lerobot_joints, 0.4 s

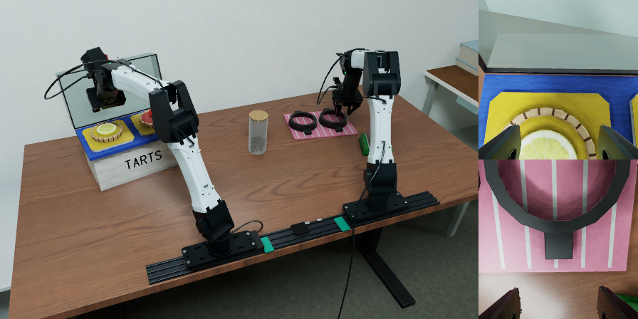R joints -17 123 102 -59 -2 -7, 436 -385 94, 17 -3 -99, -18 -98 0, 48. L joints 26 116 115 -46 11 12, 500 472 258, 68 14 -72, 19 -98 -1, 51. Camera -728 453 922, 75 -27 -61, -33 -94 0
{"right_j1.pos": -16.7, "right_j2.pos": 123.3, "right_j3.pos": 101.9, "right_j4.pos": -58.8, "right_j5.pos": -1.5, "right_j6.pos": -6.9, "right_grip.pos": 53, "left_j1.pos": 26.3, "left_j2.pos": 116.1, "left_j3.pos": 114.8, "left_j4.pos": -45.9, "left_j5.pos": 11.0, "left_j6.pos": 11.5, "left_grip.pos": 56}

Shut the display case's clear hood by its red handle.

{"right_j1.pos": -16.7, "right_j2.pos": 123.3, "right_j3.pos": 101.9, "right_j4.pos": -58.8, "right_j5.pos": -1.5, "right_j6.pos": -6.9, "right_grip.pos": 53, "left_j1.pos": 19.0, "left_j2.pos": 117.7, "left_j3.pos": 118.2, "left_j4.pos": -20.9, "left_j5.pos": 7.7, "left_j6.pos": 1.6, "left_grip.pos": 51}
